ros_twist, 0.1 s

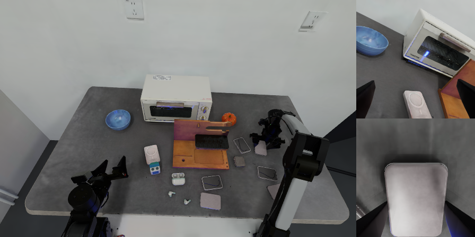R 413 -409 17, 0 -1 -100, -21 -98 1, 59. L 227 275 186, 98 -14 -16, -4 -87 49, 88. Camera -70 46 812, 64 -1 -77, 2 -100 3

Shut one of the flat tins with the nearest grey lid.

right_twist: {linear: {x: 0.008, y: -0.002, z: 0.063}, angular: {x: 0.00, y: -0.01, z: 0.02}}
right_gripper: {position: 0.018}
left_twist: {linear: {x: 0.000, y: 0.000, z: 0.000}, angular: {x: 0.00, y: 0.00, z: 0.00}}
left_gripper: {position: 0.088}
